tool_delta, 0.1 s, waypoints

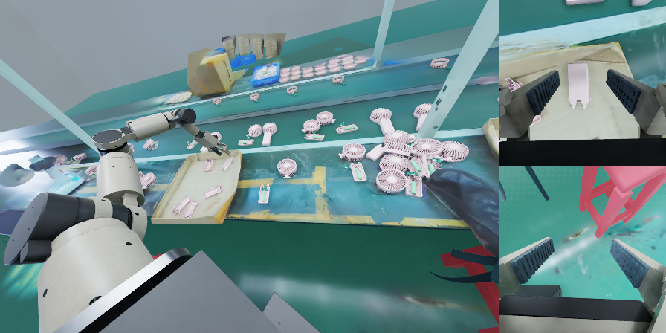R 532 786 -100, 35 85 39, 75 -1 -66, 76. L -296 568 690, 31 93 18, 88 -21 -43, 63. Base. Head 41 52. Camera 642, -19 70 69, 97 26 0

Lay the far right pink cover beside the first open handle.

R500500500 L494496522503500500498 B500500500 E498499
